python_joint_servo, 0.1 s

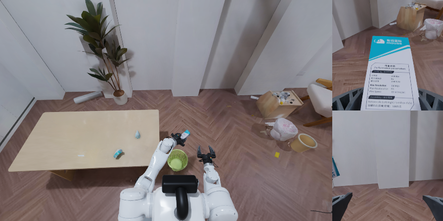R joints -115 -81 100 -104 14 -3 9, 445 -288 76, 99 2 -12, 1 -100 -6, 85. L joints 69 -92 -63 -75 4 31 -25, 544 -114 68, 58 -64 -50, -74 -67 0, 47. Camera -62 64 1214, 62 -1 -78, 0 -100 2
right.servo_j([-2.015, -1.422, 1.749, -1.811, 0.249, -0.044, 0.155])
right.gripper.move(0.085)
left.servo_j([1.204, -1.601, -1.092, -1.304, 0.070, 0.546, -0.436])
left.gripper.move(0.047)

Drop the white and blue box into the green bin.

left.gripper.move(0.046)
